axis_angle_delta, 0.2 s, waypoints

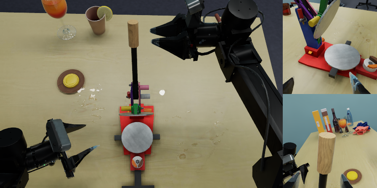R 510 -48 311, -2 100 2, 94 3 -34, 44. L 322 138 111, 43 -86 -28, -90 -44 -1, 67. Camera 158 -11 746, 42 0 -91, -1 -100 0

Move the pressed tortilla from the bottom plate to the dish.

right position: 0.0 0.0 0.0; gripper: 4.5
left position: -0.3 -0.2 0.1; rotation: -0.41 0.34 -0.85 1.3; gripper: 6.9
